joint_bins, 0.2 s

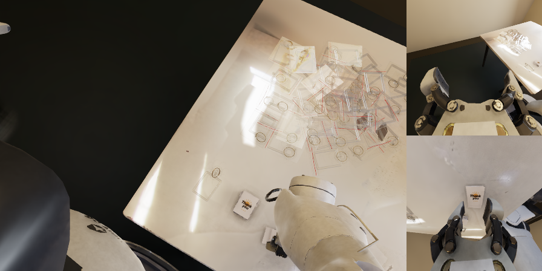R joints -128 77 97 -116 158 31 -6, 350 -232 30, 1 0 -100, -95 -32 -1, 43. L joints 101 -57 -153 -121 2 -30 -80, 354 458 309, 90 -34 -28, -35 -94 2, 126. Camera 115 -188 962, 33 23 -92, 57 -82 0

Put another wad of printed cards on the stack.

123 128 128 130 126 127 128 89 128 128 128 128 128 128 128 255
